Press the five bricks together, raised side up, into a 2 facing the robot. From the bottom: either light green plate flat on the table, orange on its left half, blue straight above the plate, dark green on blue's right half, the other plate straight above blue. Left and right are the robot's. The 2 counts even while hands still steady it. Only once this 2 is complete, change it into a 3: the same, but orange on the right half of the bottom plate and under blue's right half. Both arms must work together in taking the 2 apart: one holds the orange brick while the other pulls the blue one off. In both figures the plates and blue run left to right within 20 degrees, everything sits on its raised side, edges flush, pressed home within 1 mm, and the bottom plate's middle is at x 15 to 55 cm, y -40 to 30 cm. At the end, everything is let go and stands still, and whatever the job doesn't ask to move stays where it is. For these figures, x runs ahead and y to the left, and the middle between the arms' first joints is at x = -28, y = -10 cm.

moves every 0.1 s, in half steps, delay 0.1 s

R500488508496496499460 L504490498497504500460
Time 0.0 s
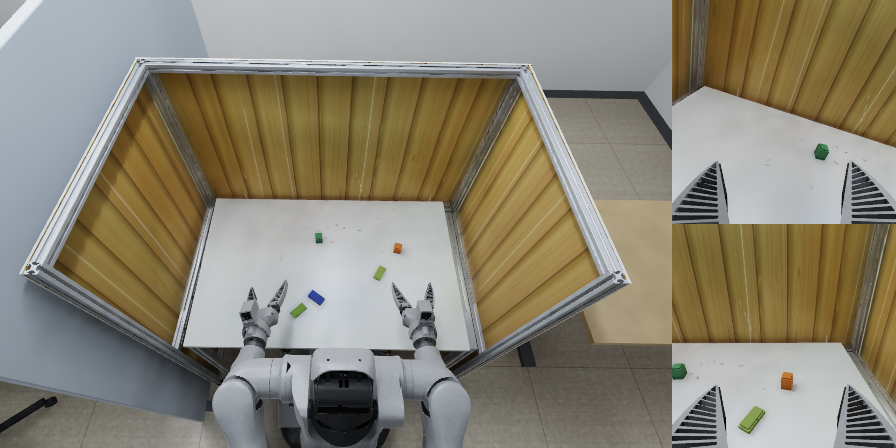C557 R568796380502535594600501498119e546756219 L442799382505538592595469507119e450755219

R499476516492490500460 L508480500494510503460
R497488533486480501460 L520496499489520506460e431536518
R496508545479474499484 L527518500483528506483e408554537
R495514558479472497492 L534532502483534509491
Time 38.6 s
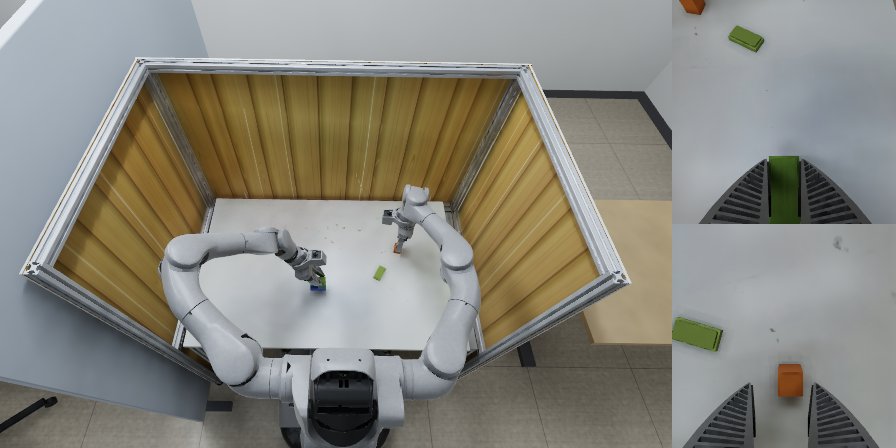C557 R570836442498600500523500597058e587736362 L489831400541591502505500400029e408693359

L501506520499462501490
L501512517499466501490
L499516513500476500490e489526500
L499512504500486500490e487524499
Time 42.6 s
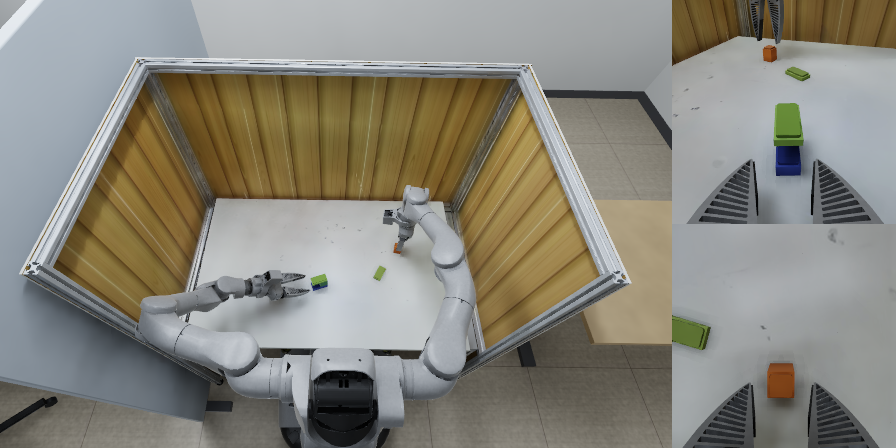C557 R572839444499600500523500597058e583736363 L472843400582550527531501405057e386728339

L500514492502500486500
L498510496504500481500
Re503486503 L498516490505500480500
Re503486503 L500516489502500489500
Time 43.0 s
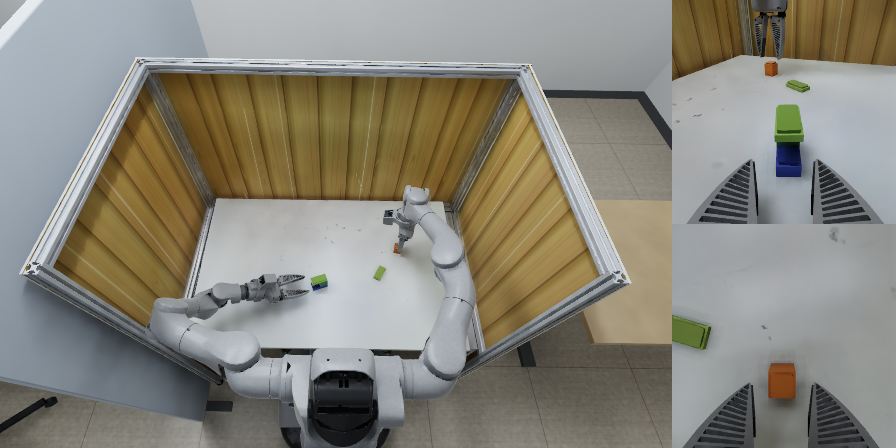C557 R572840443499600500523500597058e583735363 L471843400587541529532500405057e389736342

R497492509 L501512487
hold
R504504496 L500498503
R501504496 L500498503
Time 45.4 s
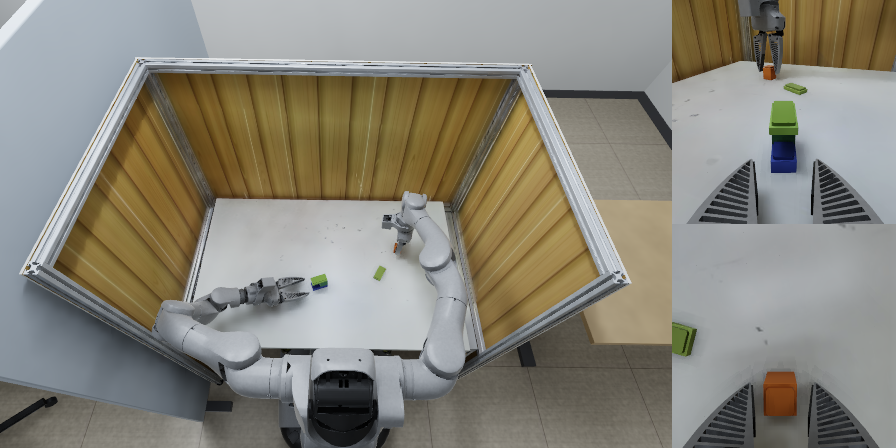C557 R572849443499600500523500597058e578740363 L471845399588538529531500405057e392742342

R497496506
R497498503
R503502497
R503502497
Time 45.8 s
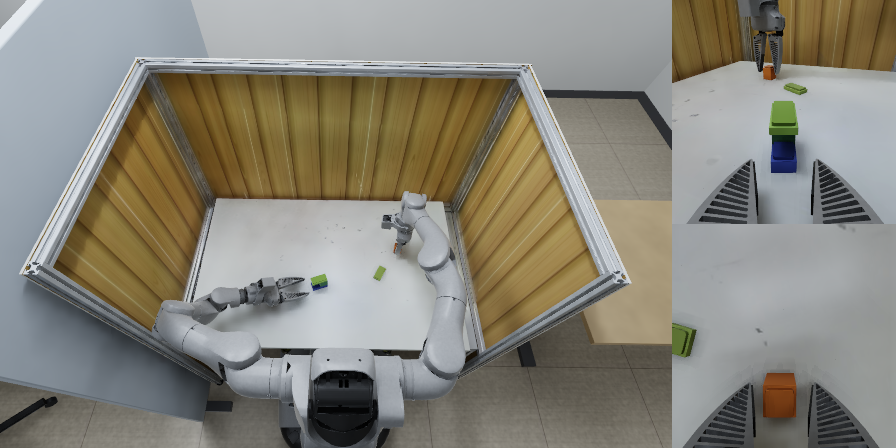C557 R572848445499600501523499597058e578740363 L471845399588538529531500405057e392742342

hold
hold
hold
hold
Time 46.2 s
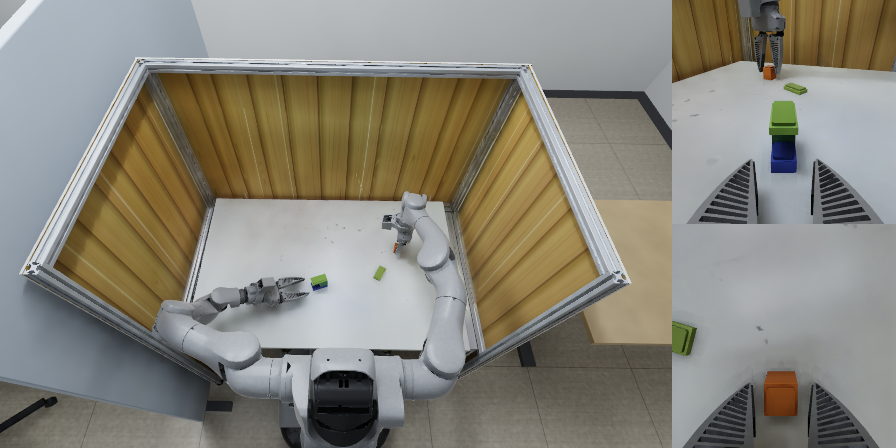C557 R572848444499600500523500597058e578740363 L471845399588538529531500405057e392742342

hold
hold
R500498500500500500460
R500500500500500500460
R500500500500500500462
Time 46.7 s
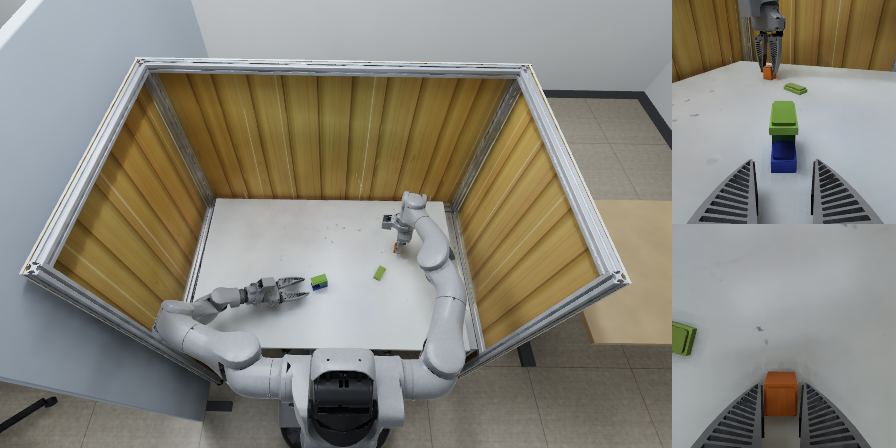C557 R572848444499600500523500597033e578740363 L471845399588538529531500405057e392742342

R501502499500500500469
R500502500500500500469
R500500500500500500469
R499496499
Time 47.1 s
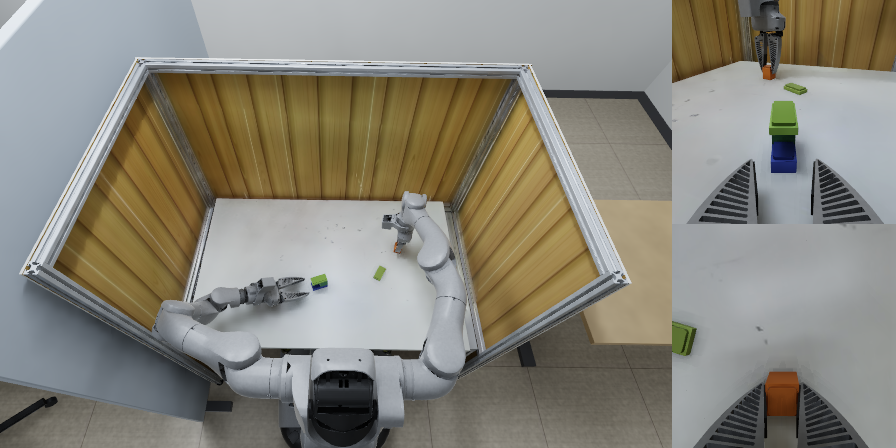C557 R572848444499600501523500597033e579739363 L471845399588538529531500405057e392742342

R500492497
R498472496501496499490
R495456493501490499490
R487458485500476500490
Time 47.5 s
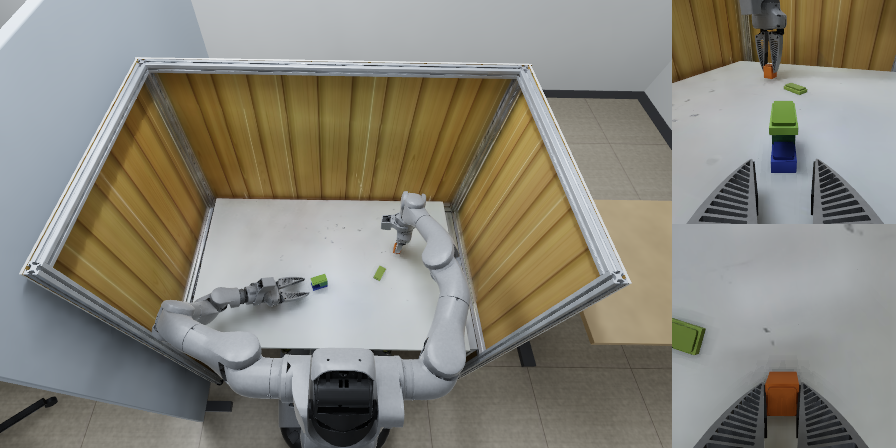C557 R570844442499600500519500598033e583735363 L471845399588538529531500405057e392742342

R485472478503466500490
R479484472503460500490
R479488472503460500490
R475492474501460501490
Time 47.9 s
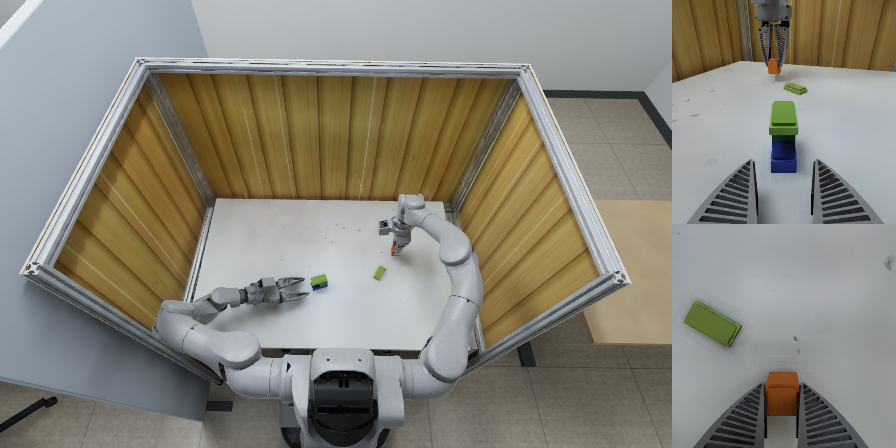C557 R566841436499600500493500600033e591726361 L471845399588538529531500405057e392742342

R476494473500462500490
R475496471501460499490
R473496473503460500490
R472494471501460501490
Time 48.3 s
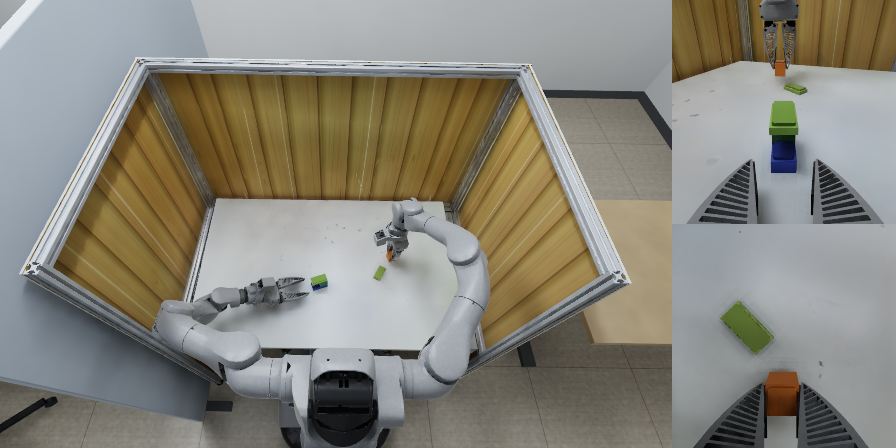C557 R562841430499600500469500595032e595723360 L471845399588538529531500405057e392742342

R475494471500460500490
R475496471500460500490
R475496471501460501490
R473496470501460501490
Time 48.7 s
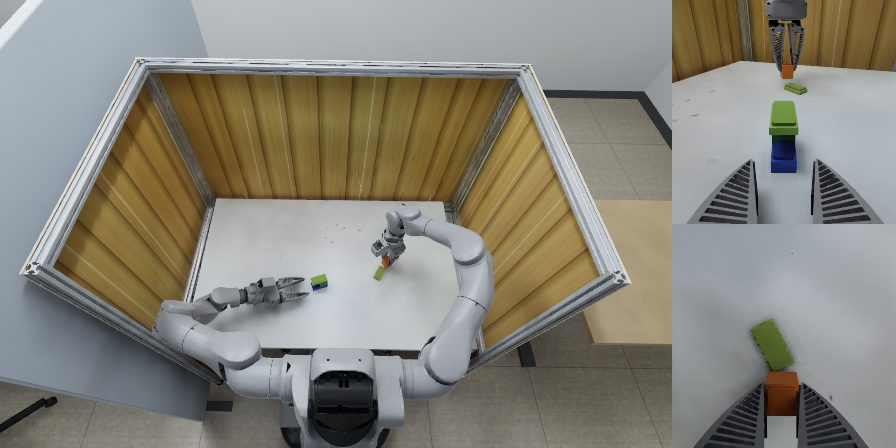C557 R556841422499600499441500580032e597719359 L471845399588538529531500405057e392742342

R473496473500462500490
R484496485501476499490
R485498486503480500490
R485498486501478501490
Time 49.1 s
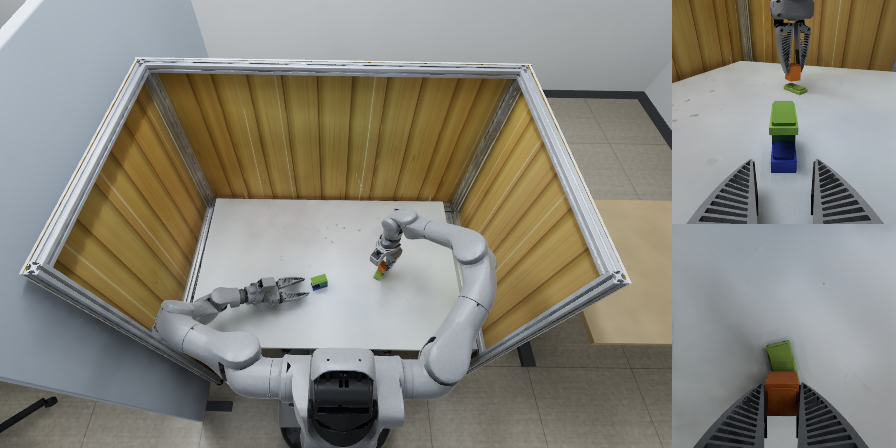C557 R552841418499600499426500567033e598717358 L471845399588538529531500405057e392742342

R487498485500478500490
R490498490501482499490
R490502493501486499490e503506497
R493504496501490501490e503510497
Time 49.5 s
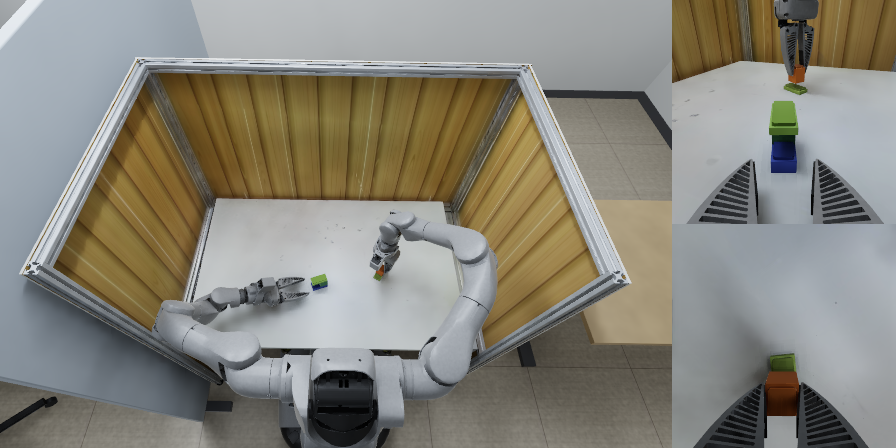C557 R550841415500600499418500557033e598716358 L471845399588538529531500405057e392742342

R494508492499492501490
R495508493500490500490
R497508494501490499490
R495508493500492500490
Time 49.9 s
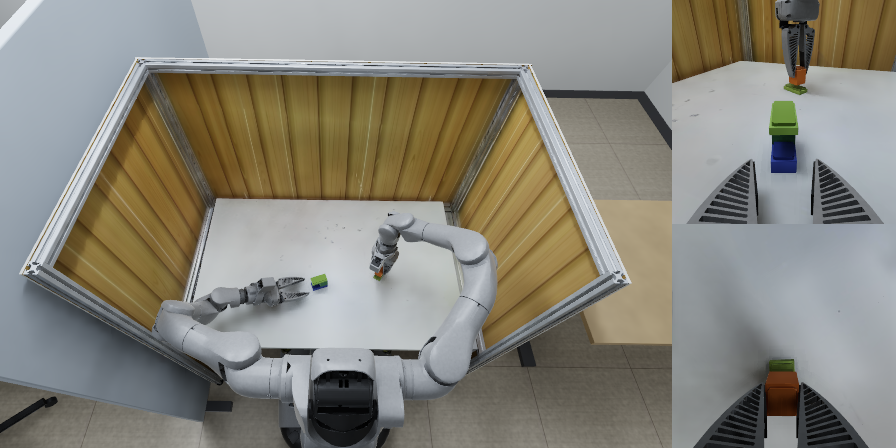C557 R549842414499600499415500553033e598717358 L471845399588538529531500405057e392742342

R497504497
hold
hold
hold
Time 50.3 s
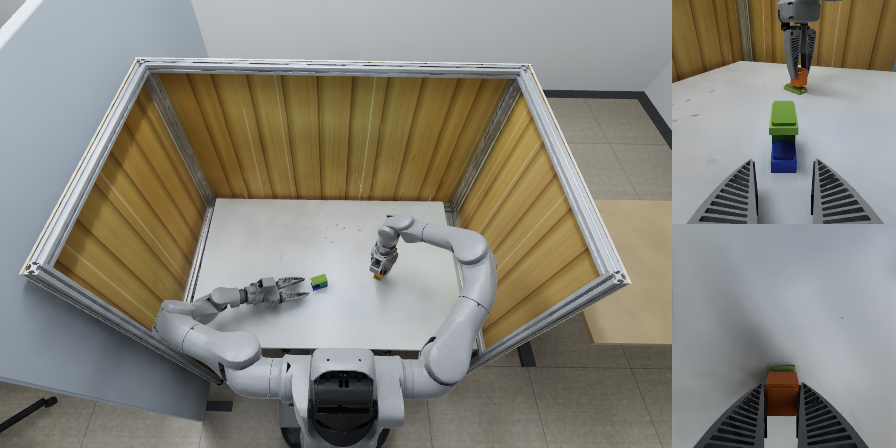C557 R549843413499600499414500551033e598717358 L471845399588538529531500405057e392742342

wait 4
R499502499
R497504497
R498504496499500499490
R498506496
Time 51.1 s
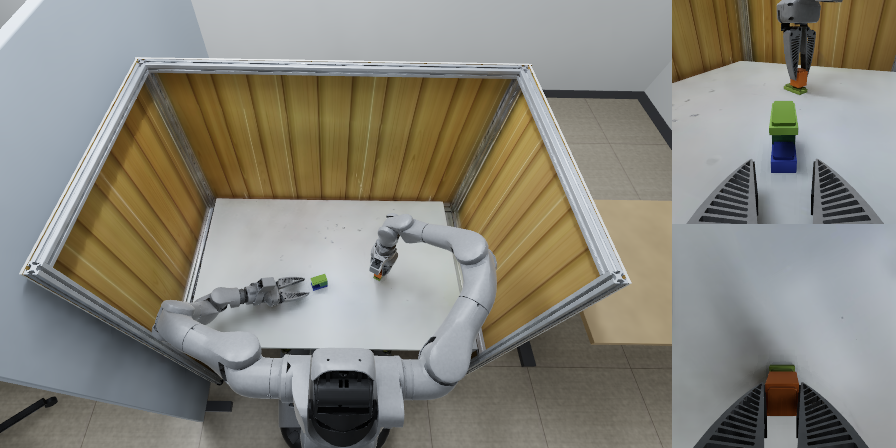C557 R548843413499600499414500550033e598717358 L471845399588538529531500405057e392742342

R500506497
R500504497
hold
hold
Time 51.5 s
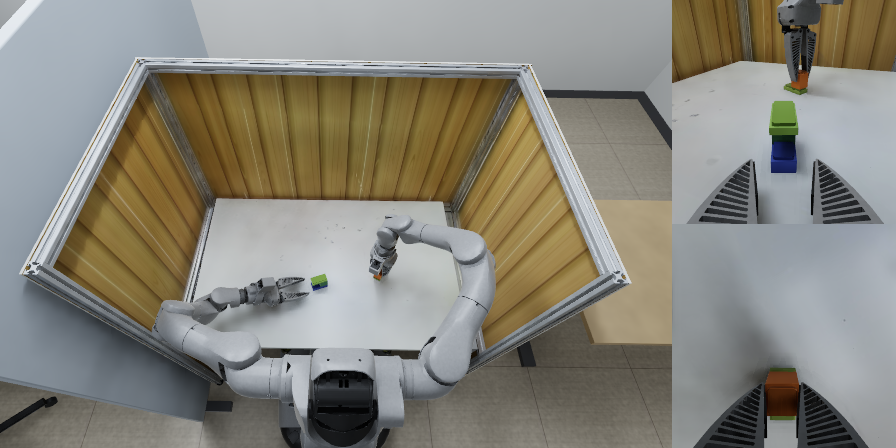C557 R548844413500600498414501550033e598718359 L471845399588538529531500405057e392742342

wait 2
R500502500
hold
R500504500
hold
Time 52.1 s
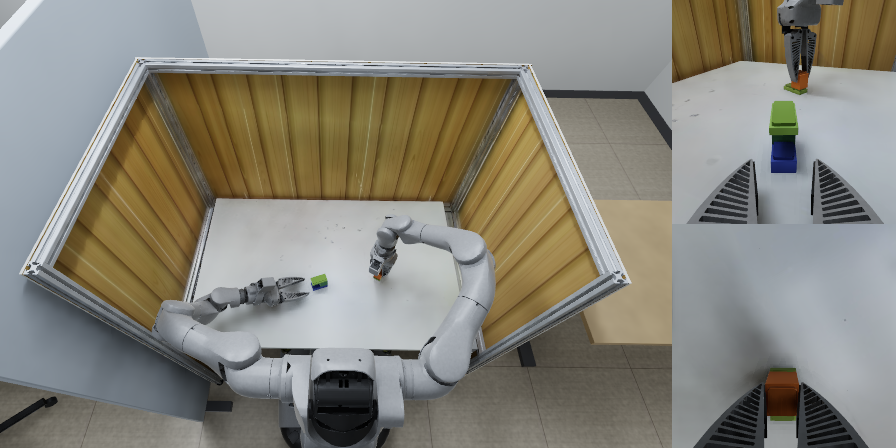C557 R548845412500600498414501551033e598718359 L471845399588538529531500405057e392742342

hold
R501504501
R501504501
R500504500
R500504500
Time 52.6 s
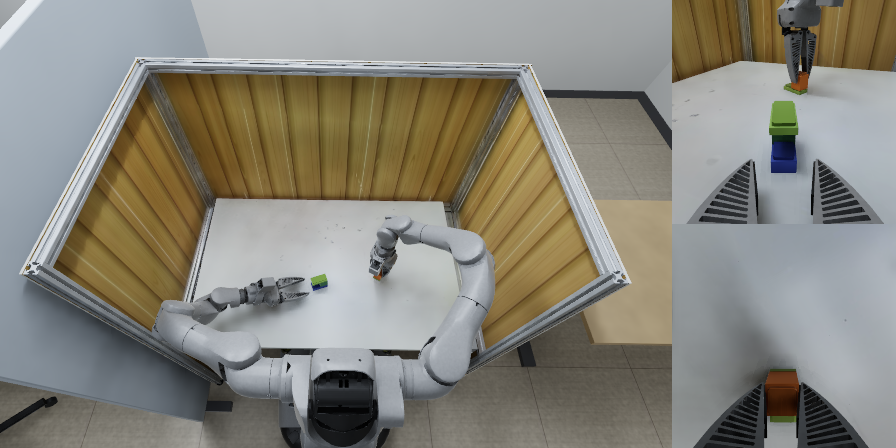C557 R548845412500600498414501551033e598718359 L471845399588538529531500405057e392742342

R501506501
R501506501
R501504501
R500500500
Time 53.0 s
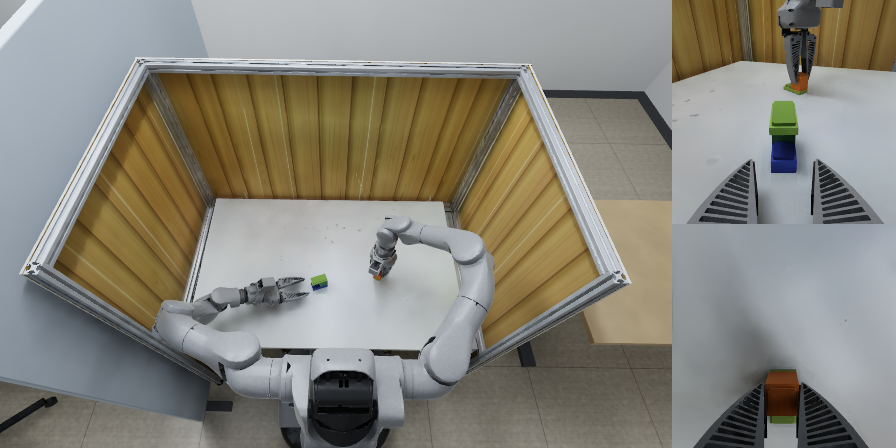C557 R548846412500600498414501551033e597718359 L471845399588538529531500405057e392742342

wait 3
R491484497500506500490
R486466495500514500490
R469466493500526500490
R457476493501536501490
R452488491501540499490
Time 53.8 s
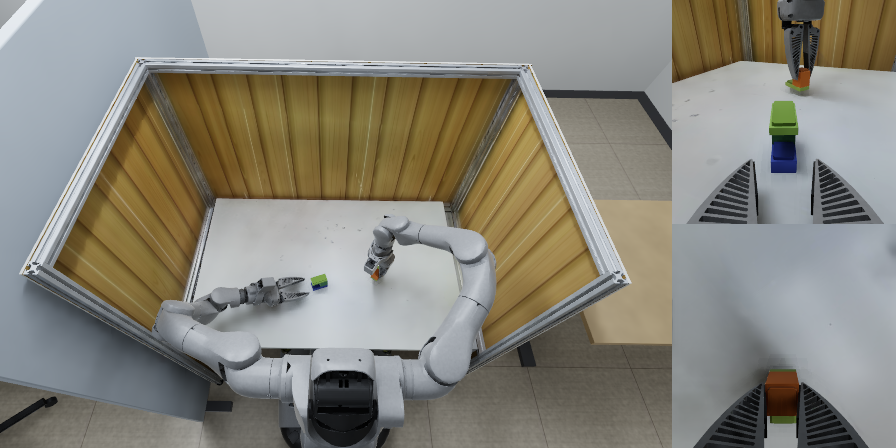C557 R544842410499600498422501562033e597717359 L471845399588538529531500405057e392742342

R451492488501540499490
R450496483500538500490
R451498482500538500490
R451498485500540500490e475526512
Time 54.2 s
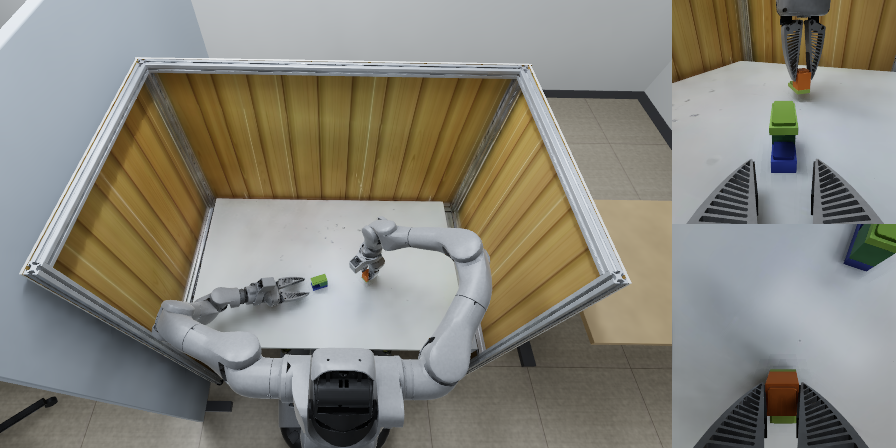C557 R534840408499600498443501582033e593717361 L471845399588538529531500405057e392742342

R450500483500540500490e472532512
R454504479499540499490
R454502479499538499490
R454502482500538500490
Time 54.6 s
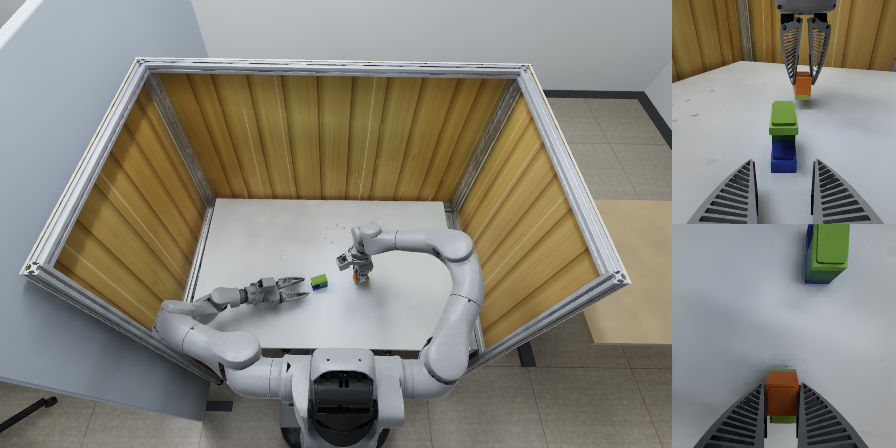C557 R523839405499600499472501596033e586723364 L471845399588538529531500405057e392742342

R460504485500534500490
R475506488499522499490
R481510491499516499490
R480512492499514501490
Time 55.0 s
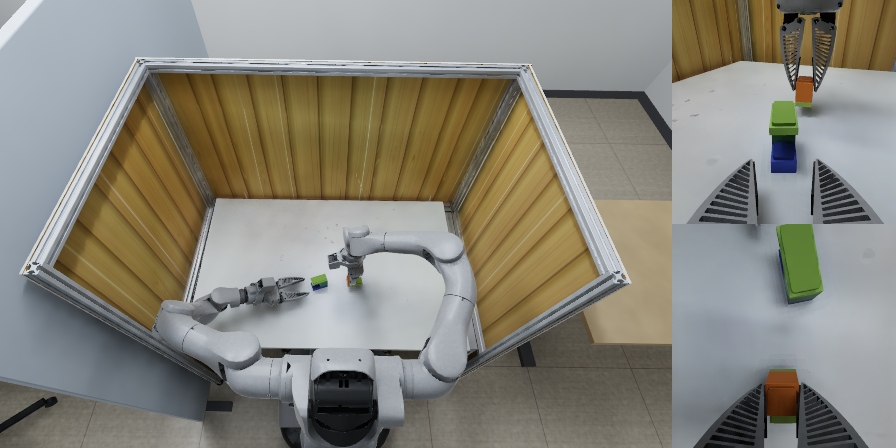C557 R518840403499600499489501599033e581727366 L471845399588538529531500405057e392742342

R483512492499512501490
R490512496500506500490
R494512497
R496510499
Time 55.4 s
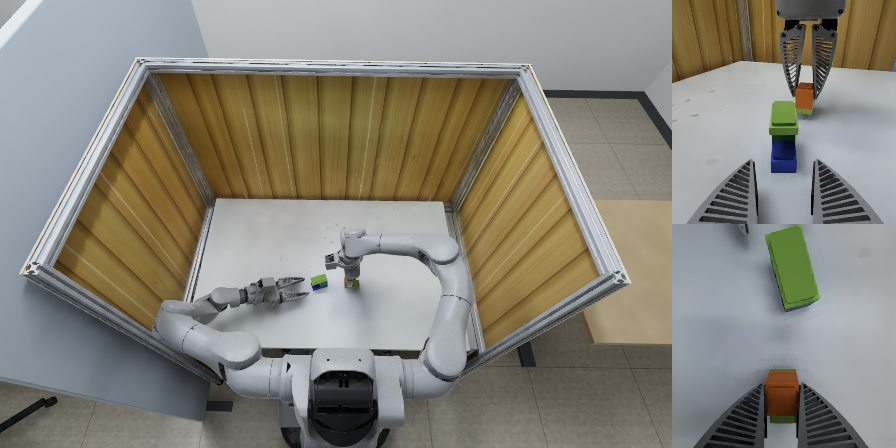C557 R515843402499600499495501600033e579731366 L471845399588538529531500405057e392742342

R497508500
R497506503
R497504503e496488504
R497504503e496486504
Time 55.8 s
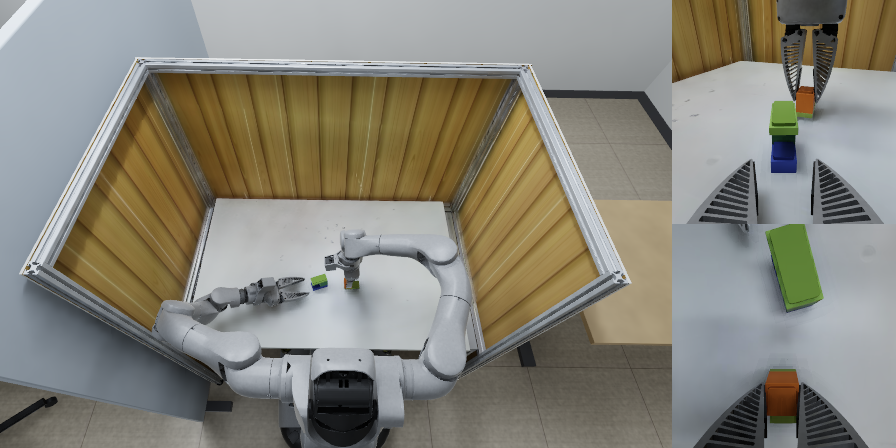C557 R516845401499600498496502600033e578732366 L471845399588538529531500405057e392742342

R493498507
R496500504
R496502502
R497504500
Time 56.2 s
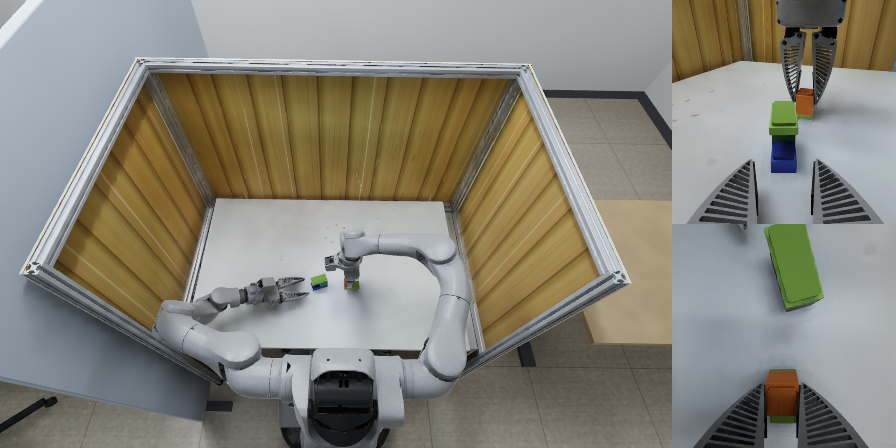C557 R515845402499600499495501600033e578731366 L471845399588538529531500405057e392742342

R497502500
Re497492503
hold
R494498503
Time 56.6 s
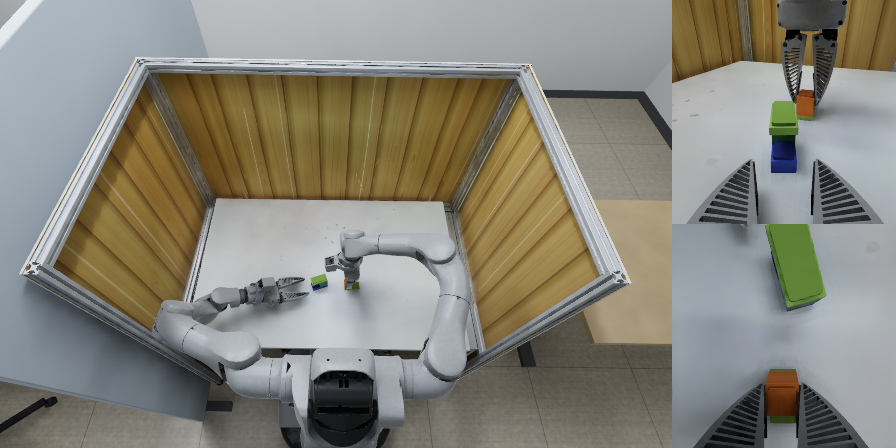C557 R515845402499600499495501600033e577730366 L471845399588538529531500405057e392742342

hold
hold
R499500501500502500527 L512508505
R500500500499502501527 L523516508
R500472500499500501525 L526520508
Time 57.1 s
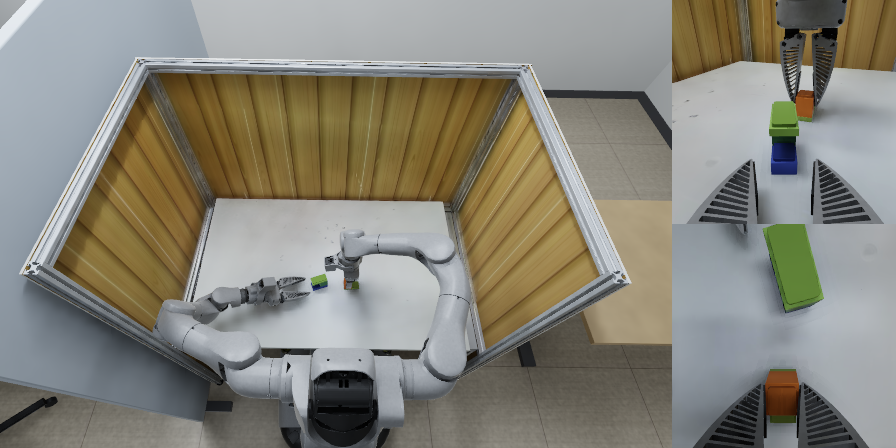C557 R515845402499600499495501600044e578730366 L473846399588537529531500405057e392742343

R501446499 L524520506
R499442499500512508500 L520516508
R500450497502524515500 L517512505
R511472494502530518500 L512510505
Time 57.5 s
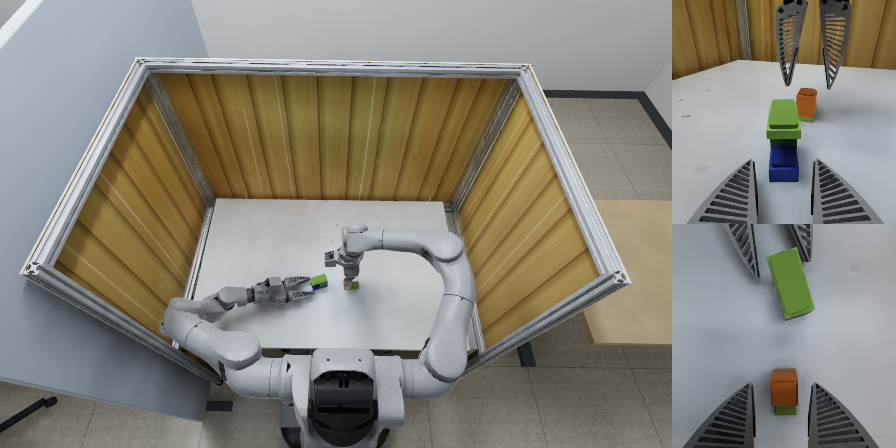C557 R513835402492600500503500600058e583727365 L478849401588537529531500405057e395745345

R514488488501532520500e570516469 L509508503
R514500485501532523500e571520462 L503506503
R505496494505532524500 L500504500
R507500490505532521500
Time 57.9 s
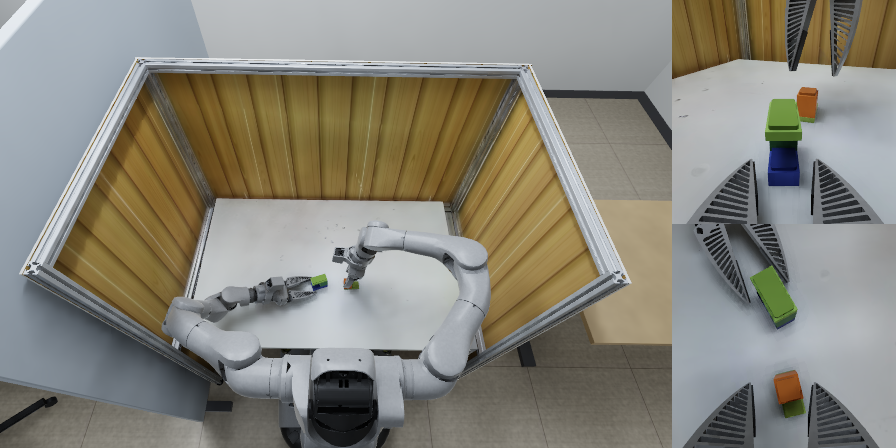C557 R513832400478597505522500598058e595730359 L479850401588537529531500405057e396746345

R509508484505532521500
R506508484507532522500
R506508484507534522500e565524432
R507508487508532521500e560520430
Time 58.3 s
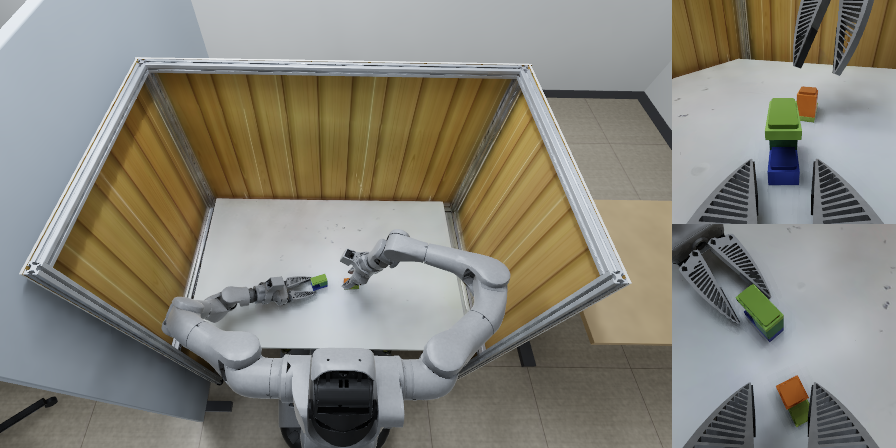C557 R513832398464592518545500589058e609738346 L479850401588537529531500405057e396746345

R507504490512532519500
R505504486512532519500
R504504484512532519500
R504504484512532519500
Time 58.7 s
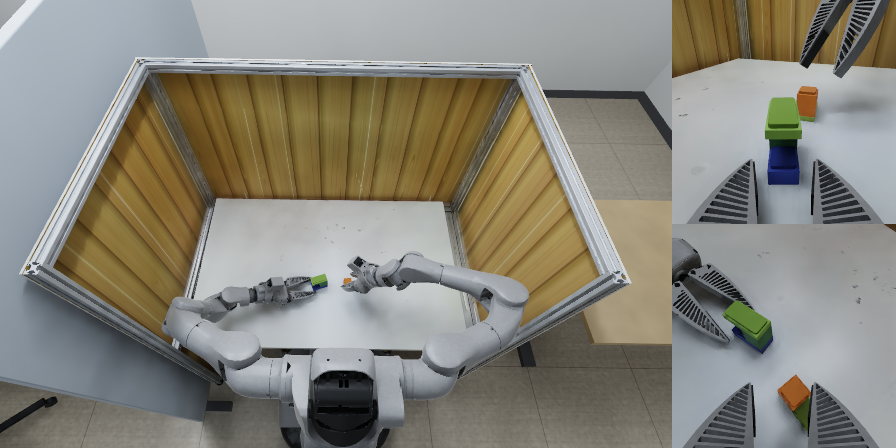C557 R513831398458583536564499577058e618742332 L479850401588538529531500405057e396746345

R504506481513532518500
R505506483515532516500
R502506480515532516500
R501508482516532515500
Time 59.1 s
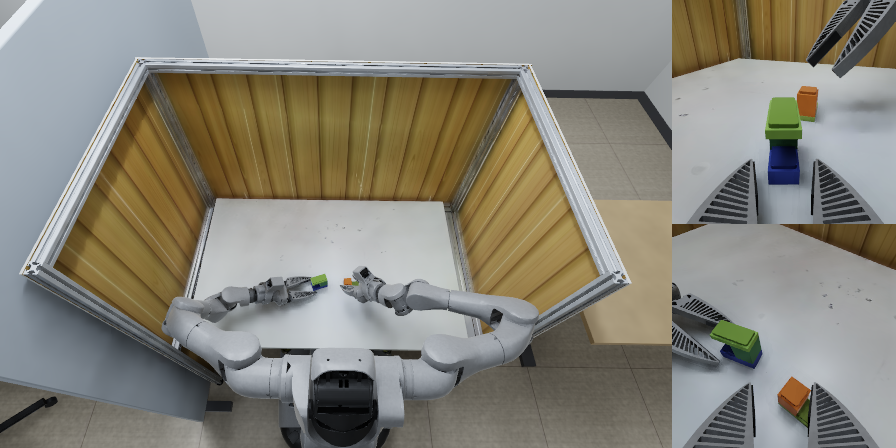C557 R514831397459573555580500560058e623747318 L479850401588538529531500405057e396746345

R501508479515532514500
R499508477516530512500
R495506479519530512500
R493510475517530511500e470578456
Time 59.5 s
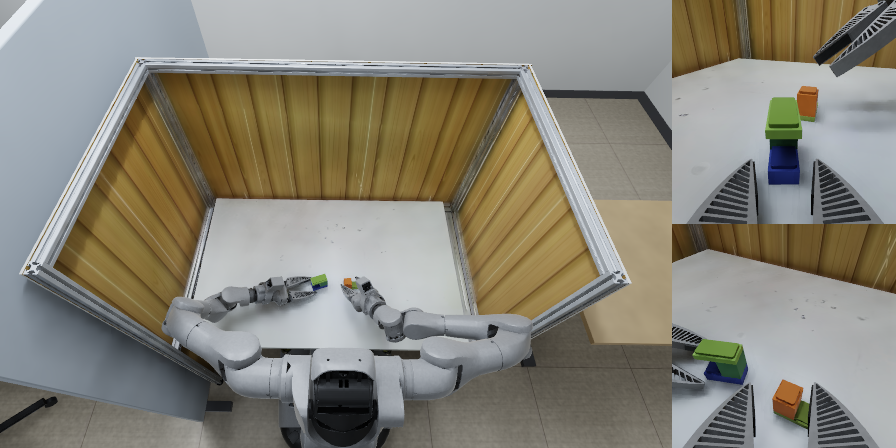C557 R515830396468560574591499541058e621757308 L479850401588538529531500405057e396746345

R493512475517530511500e443626376
R496530463513530509500
R507546452513536507500e380636280
R514562447514542505500e363616286
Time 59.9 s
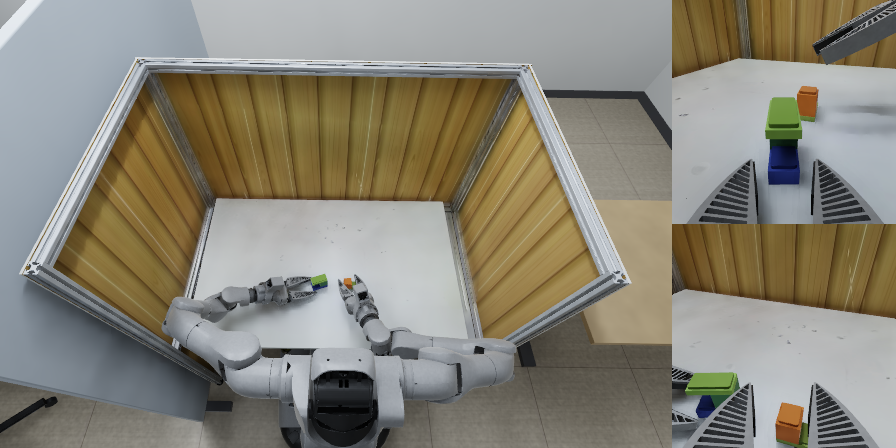C557 R513826398475546585596500528058e612772295 L479850401588538529531500405057e396746345

R519574447516544504500e351588305
R509570446504530504500e391546361
R493554458495510506500
R497524489499502501500
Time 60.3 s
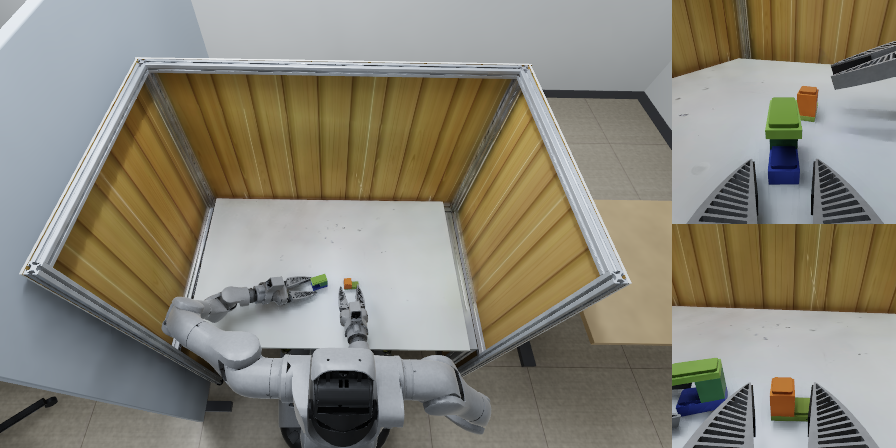C557 R515835392493538592600500507058e592787268 L479850401588538529531500405057e396746345

R501520499e466504463
R499516499503502500500e460504455
R497524486
R497518492
